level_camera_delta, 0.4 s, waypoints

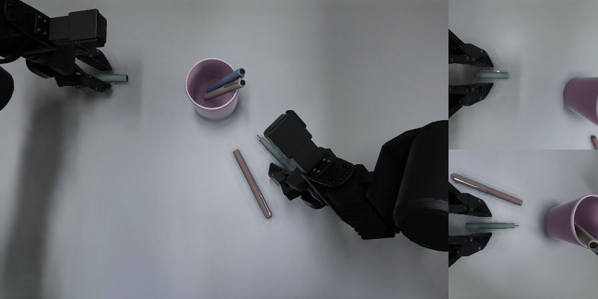R 86 683 74, -27 92 28, 72 0 69, 32. L -261 682 237, 27 96 0, 2 -1 -100, 32. Camera 702, -4 99 14, 100 4 0

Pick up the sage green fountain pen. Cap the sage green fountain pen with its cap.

R499500499500501500468 L500501500500500500468
